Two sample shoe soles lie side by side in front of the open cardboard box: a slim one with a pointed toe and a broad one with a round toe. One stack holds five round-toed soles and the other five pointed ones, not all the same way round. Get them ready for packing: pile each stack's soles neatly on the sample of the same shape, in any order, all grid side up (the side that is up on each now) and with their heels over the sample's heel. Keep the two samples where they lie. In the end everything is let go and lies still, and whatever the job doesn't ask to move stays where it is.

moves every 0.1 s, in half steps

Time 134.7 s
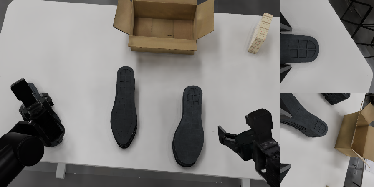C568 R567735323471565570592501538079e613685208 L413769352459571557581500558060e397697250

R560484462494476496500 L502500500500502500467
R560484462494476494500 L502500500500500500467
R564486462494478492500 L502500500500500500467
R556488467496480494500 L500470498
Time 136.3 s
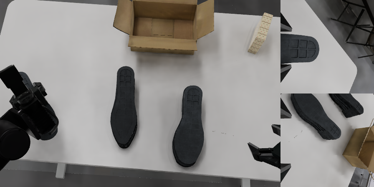C568 R582730312459570558581500558079e624663202 L414746352460572557581500558060e389690250

L498480502
L498486502
L496492502
L498496502
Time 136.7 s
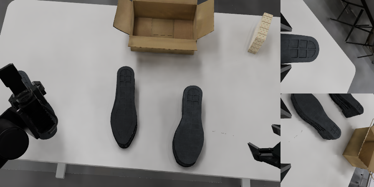C568 R582730312459570558581500558079e624663202 L414744352460571557581500558060e389690250

L498496502
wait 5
L520500499500504502490
L542500496502508502490
L566502494502510500490
L572502492502510500490
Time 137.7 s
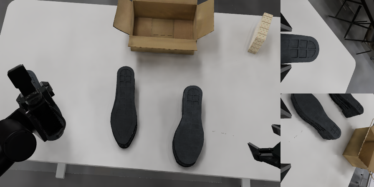C568 R582730312459570558581500558079e624663202 L422743351461570560584500554060e391692251

L576500493504512500490
L576502493502512502490
L576502493502512502490
L576500493504512500490
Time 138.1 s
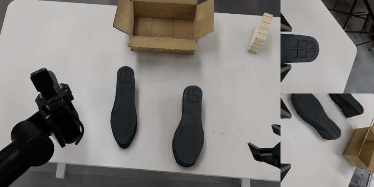C568 R582730312459570558581500558079e624663202 L436743350465568565588500547060e397696253

L574502492502512500490e538530500
L576502492502512502490e542532500
L574502494502510500490
L574502494502510500490
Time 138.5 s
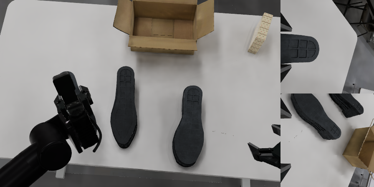C568 R582730312459570558581500558079e624663202 L450743349470566569591500541060e404701253

L574500494504510500490
L574502492504512502490
L574504492502512502490
L574502494502512500490e552526497
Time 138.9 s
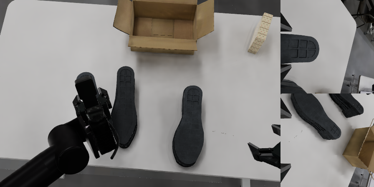C568 R582730312459570558581500558079e624663202 L465742348475564573594500533060e412704255

L576500493502510500490e556528493
L574504490502510500490
L572504492502510502490
L574502494502512500490
